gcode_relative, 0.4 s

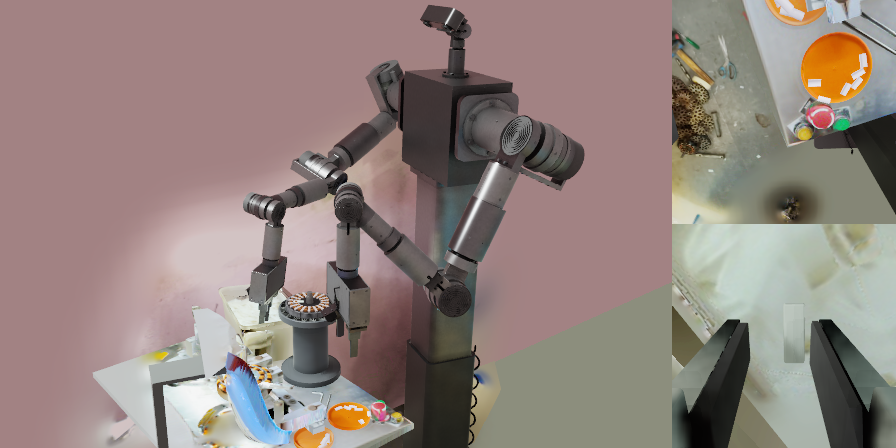R 538 0 121, 14 0 -99, -58 -81 -8, 21. L 457 408 253, 0 -2 -100, -2 -100 2, 80. Camera 941 1680 1015, -32 -88 -34, -94 34 0

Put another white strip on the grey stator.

T1 G91 G1 X-1.3 Y0.1 Z-11.0 A0.2 B-0.1 C2.0 S19.5
